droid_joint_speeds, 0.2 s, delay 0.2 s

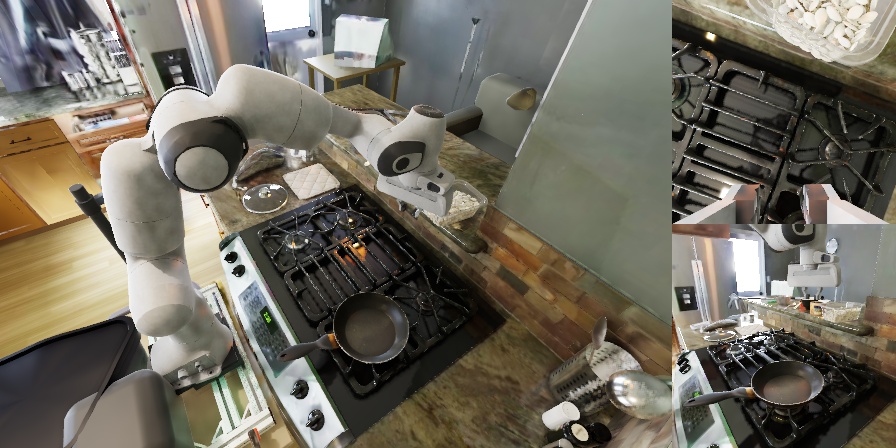R joints -5 14 -3 -106 0 121 16, 617 -85 295, 2 -1 -100, 36 -93 2, 24. Camera 109 -512 872, 38 60 -71, 85 -53 0

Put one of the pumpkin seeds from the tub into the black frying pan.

[0.04, 0.75, 0.01, 1.10, -0.01, -0.36, 0.06, 0.73]
